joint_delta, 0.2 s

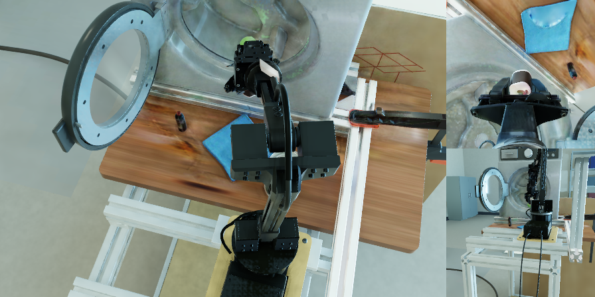R joints 18 -11 42 0 33 -25, 269 95 157, 43 13 -89, -65 74 -20, 32. Camera -269 -17 864, 48 14 -86, 28 -96 -1

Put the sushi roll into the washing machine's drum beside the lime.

R524559427521510413490
